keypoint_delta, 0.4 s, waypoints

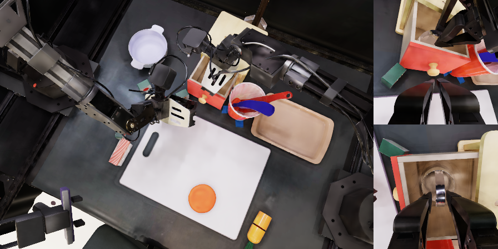R 75 636 282, -18 98 10, 51 0 86, 20. L 18 632 208, 67 59 44, 74 -50 -45, 2. Camera 717, 0 97 23, 100 0 0

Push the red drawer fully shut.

R519442473485496507492495516 L500500500503497498497502502
